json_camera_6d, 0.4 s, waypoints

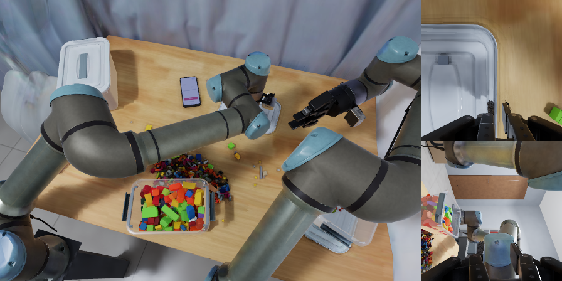R 236 -55 693, -89 41 -22, 0 -47 -88, 36. L 137 -79 999, 0 48 88, -34 83 -45, 13. Camera 897, 0 -48 -88
{"right": {"position": [0.236, -0.055, 0.693], "rotation": [0.461, 0.781, -0.421, -0.002, -0.474, -0.881], "gripper": 0.036}, "left": {"position": [0.137, -0.079, 0.999], "rotation": [0.940, 0.298, -0.167, -0.341, 0.827, -0.447], "gripper": 0.013}}

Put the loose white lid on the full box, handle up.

{"right": {"position": [0.236, -0.055, 0.693], "rotation": [0.464, 0.780, -0.421, -0.001, -0.474, -0.880], "gripper": 0.036}, "left": {"position": [0.137, -0.061, 1.032], "rotation": [0.940, 0.299, -0.164, -0.341, 0.826, -0.448], "gripper": 0.013}}
